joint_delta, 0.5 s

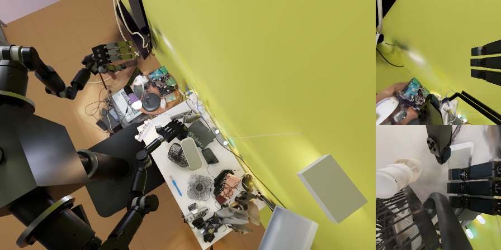R joints 122 -92 -149 -31 108 -42 -93, 441 -66 33, -11 -43 -90, -94 35 -5, 23, tips -111 -69 128, -96 -96 126, -72 -113 126, -50 -133 118. L joints -72 -79 -159 72 -138 -111 -36, 416 444 295, 78 2 -63, 63 -1 78, 114, tips -112 41 144, -161 174 130, -136 197 129, -109 216 121. Camera 393 -329 1278, 13 22 -97, 85 -52 0

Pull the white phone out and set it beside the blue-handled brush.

R547456460655396508610499t500500500i501501500r500501500 L499499500505501503497500t500500500i500500500m501499500r501499500
